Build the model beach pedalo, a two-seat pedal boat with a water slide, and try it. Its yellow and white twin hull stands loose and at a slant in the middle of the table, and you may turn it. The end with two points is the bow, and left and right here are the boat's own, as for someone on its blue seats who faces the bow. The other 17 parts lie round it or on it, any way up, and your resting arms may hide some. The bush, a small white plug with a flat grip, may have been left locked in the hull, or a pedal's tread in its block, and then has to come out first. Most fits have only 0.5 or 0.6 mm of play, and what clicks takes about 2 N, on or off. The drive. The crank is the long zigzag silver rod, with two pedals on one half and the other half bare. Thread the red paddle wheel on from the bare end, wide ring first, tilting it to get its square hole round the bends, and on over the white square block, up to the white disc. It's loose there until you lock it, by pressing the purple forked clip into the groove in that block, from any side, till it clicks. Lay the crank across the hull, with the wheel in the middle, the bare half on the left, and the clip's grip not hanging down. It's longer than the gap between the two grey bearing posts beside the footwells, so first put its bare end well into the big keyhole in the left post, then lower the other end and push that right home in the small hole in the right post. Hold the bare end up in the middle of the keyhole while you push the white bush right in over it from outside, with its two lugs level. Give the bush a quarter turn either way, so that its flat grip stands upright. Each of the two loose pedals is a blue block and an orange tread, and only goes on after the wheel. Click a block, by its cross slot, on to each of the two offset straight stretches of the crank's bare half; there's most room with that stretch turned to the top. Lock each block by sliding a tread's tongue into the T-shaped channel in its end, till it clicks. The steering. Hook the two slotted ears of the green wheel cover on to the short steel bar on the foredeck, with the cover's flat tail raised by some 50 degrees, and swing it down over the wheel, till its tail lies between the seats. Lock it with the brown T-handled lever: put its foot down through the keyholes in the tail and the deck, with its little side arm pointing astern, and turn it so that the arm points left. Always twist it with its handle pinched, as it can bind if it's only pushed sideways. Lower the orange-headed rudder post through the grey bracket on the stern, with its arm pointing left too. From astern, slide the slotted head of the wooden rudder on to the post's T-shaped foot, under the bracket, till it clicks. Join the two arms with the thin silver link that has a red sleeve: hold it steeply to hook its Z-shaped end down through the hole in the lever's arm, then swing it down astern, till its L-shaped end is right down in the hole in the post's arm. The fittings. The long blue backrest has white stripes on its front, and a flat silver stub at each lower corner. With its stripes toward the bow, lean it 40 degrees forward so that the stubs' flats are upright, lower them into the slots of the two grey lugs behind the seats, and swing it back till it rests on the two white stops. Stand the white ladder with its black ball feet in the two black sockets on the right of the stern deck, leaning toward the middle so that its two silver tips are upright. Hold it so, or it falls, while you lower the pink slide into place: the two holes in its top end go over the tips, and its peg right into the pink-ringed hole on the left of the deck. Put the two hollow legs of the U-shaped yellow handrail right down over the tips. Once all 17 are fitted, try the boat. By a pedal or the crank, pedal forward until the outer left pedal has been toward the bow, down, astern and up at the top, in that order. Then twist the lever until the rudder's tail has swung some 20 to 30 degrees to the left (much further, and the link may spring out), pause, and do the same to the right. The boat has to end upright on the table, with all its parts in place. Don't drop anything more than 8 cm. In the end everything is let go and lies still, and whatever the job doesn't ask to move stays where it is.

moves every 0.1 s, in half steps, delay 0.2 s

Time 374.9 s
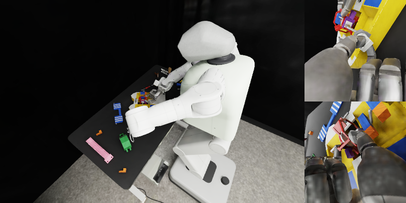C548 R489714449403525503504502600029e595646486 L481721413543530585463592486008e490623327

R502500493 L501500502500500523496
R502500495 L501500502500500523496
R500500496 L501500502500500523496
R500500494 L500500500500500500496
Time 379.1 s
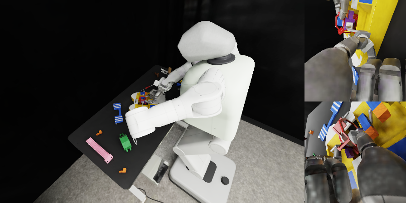C548 R489714447403525502503503600029e595646486 L482721411536536586444582489004e490623325

L500500500500500500500
L496508501501500508500
L497508499
L496514495
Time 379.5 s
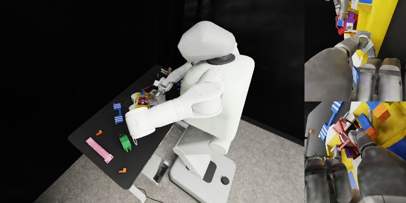C548 R489714448403525502503503600029e595646486 L481721412535537586440579490003e490623325

L493526492
L495522491e502510506
L495524491e502510506
L494528489494498500500e503512507
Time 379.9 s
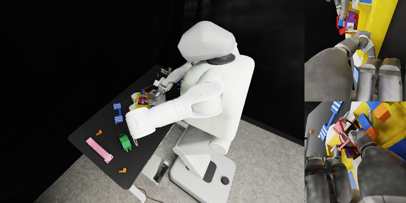C548 R489714448403525502503503600029e595646486 L481721412535536587440580492003e490624325

L492528490492498501500e502510510
L495520491494498500500
L492532490491498499500e501510513
L496520491493496498500e500504506
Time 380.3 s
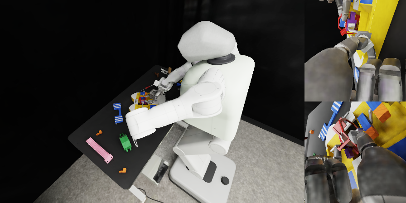C548 R489714448403525503503503600029e595646486 L481721412536535587439579494002e490624324

L491528493491496499500e501510513
L495520493491498499500
L495526491489498500500e501506508
L492530490489496500500e501508508
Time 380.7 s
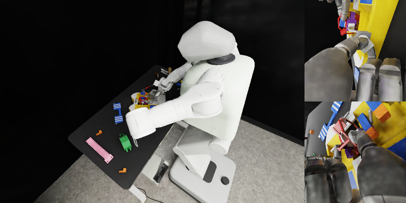C548 R489714448403525502503503600029e595646486 L481721412536534587439579494002e490624325

L495520491493496498500e500504504
L491528493489496500500e500508511
L488532492489496500500e501510513
L489530493489496500500e501510513
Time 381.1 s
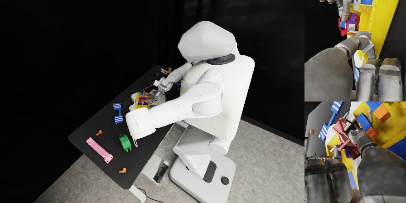C548 R489714448403525502503503600029e595646486 L482720411536534587440579494002e490624324

L485530495489494500500e501512513
L485530495489494500500e501512513
L485530495491496499500e501512515
L483528496492496501500e500514517
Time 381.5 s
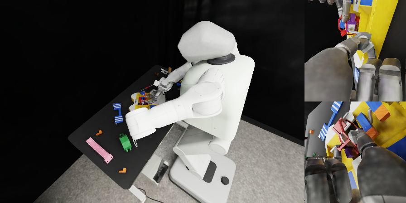C548 R489714448403525502503503600029e595646486 L483720411536534587440580494000e490623324

L488524492490496502500e501512513
L486526492489496500500e501514515
L492518495494496500500
L491522493491496499500e502510510
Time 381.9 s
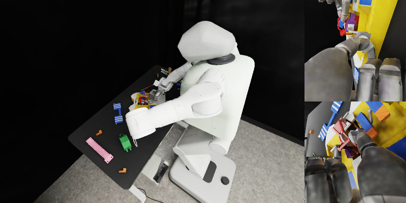C548 R489714448403525502503503600029e595646486 L482721411536535586440579493000e490623324

L486526492491494499500e501512513
L493516492494496500500
L486528492491494499500e501514515
L486526492491494499500e501508508
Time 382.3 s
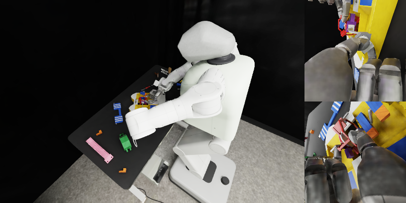C548 R489714448403525502503503600029e595646486 L482720411536535586440579493000e490623324

L492516495494496500500e500506506
L483526494493496511500e500512511
R501502504 L480534497493494520500e503520518
L485524493493496526500e504516509
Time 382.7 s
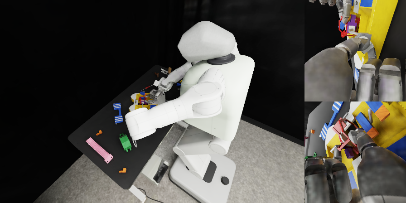C548 R489714448403525502503503600029e595646486 L482720411536536586438578493000e490623323

L500500500500500500500
L500500500500500500500
L492512501
L496504501
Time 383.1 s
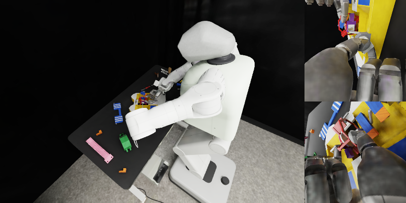C548 R489714447403525502503503600029e595646486 L482721411533539586433574493000e490623324

hold
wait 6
L499502498499500509500
L499504498499500520500
L499504498500500522500
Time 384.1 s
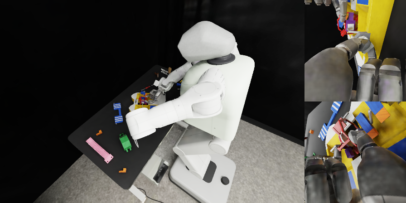C548 R489714448403525502503503600029e595646486 L482721411532539586431572493000e490624324

L499502498500498522500
L499502498500498522500
L499504498500500522500e510522488
L499504498501500521500e513524484
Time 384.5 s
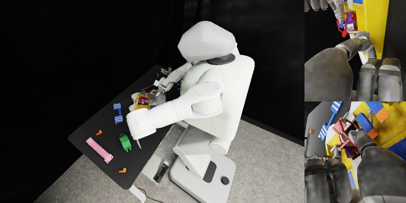C548 R489714448403525502503503600029e595646486 L482721411525543586421560493000e491626325

L499504496501500521500
L499504498500500522500
L499504498500498522500
L499502498500498522500e516526485
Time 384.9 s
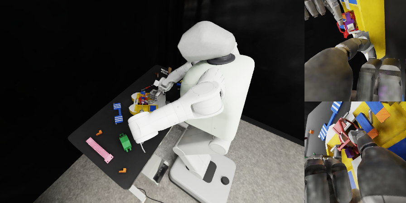C548 R489714448403525502503503600029e595646486 L482721411518546587411545494000e493631323

L499502498500500522500e518528480
L500504496501500521500
L501504497500500522500
L499502498500500522500
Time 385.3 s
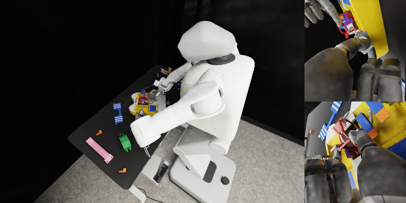C548 R489714448403525502503503600029e595646486 L482722411511548587405532494000e495635321

L499502498501500521500e525532480
L499502498501500513500e523526476
L500504496
hold
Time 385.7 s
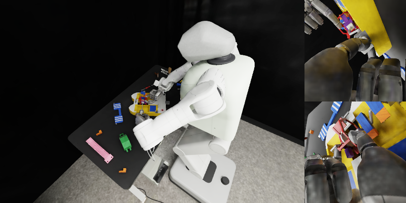C548 R489714448403525502503503600029e595646486 L482722411503549587402518494000e498639320

hold
hold
R500500500500500500514
R500500500500500500511
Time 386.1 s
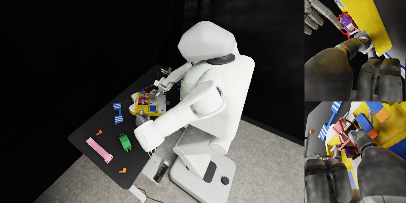C548 R489714448403525502503503600029e595646486 L482722411503549587402517494000e499640319

R500500500500500500505
hold
hold
hold
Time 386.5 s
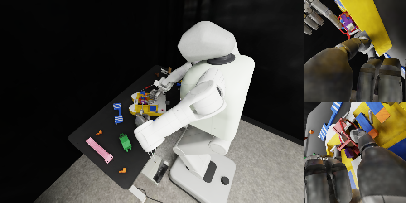C548 R489714448403525502503503600034e595646486 L482722411503549587402517494000e499640319

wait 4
L499500498500500500528
L499500498500500500528
L501500502500500500517
hold
hold
hold
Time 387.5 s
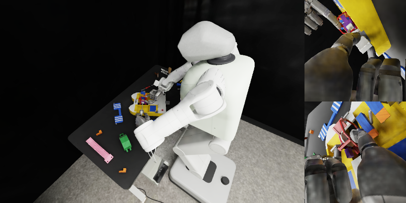C548 R489714448403525502503503600034e595646486 L482722411503549587402517494025e499640319

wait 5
L499490492
L498482484
L495482482
L496480484e509492467
L497478482e514494463
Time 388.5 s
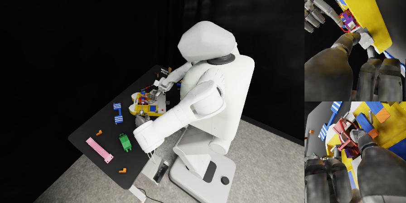C548 R489714448403525502503503600034e595646486 L482719408503549587402517494025e499638316

L499486479
L498492490
hold
hold
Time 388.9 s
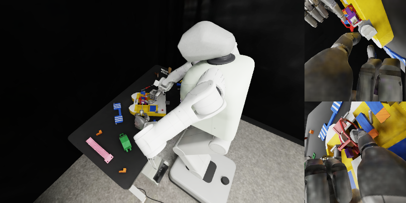C548 R489714448403525502503503600034e595646486 L481716406503549587402517494025e500636311

hold
R507490502503500501500
R515482505505498502500
R518480508507498502500
R518478508507498502500
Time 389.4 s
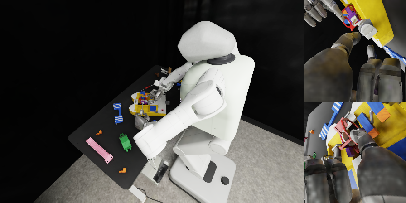C548 R490712448403524502502502600034e597644488 L481716406503549587402517494025e500636311

R517478506506498504500
R514484508505498502500
R507484512512496504500
R499480515518494508500
